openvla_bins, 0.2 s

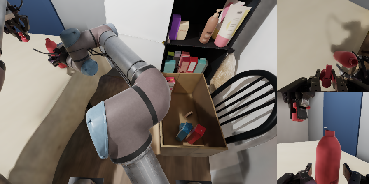R -459 -218 727, -80 -36 48, 58 -68 45, 71. L -534 -255 608, 2 57 82, 97 -22 13, 26. Camera 559, -2 -57 -82

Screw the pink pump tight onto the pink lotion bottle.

127 128 128 128 128 128 90 128 128 128 128 128 128 0
